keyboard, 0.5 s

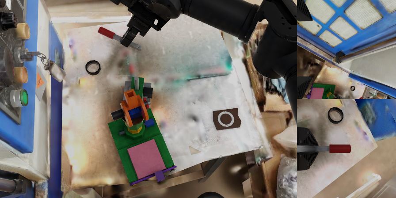R -68 973 578, -37 92 8, 40 8 91, 12. L -209 511 -73, -32 84 44, 81 0 59, 108. Camera 1039, 0 93 37, 100 0 0

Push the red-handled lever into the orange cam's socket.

R> r43 s33 k6 q8 j19 x12
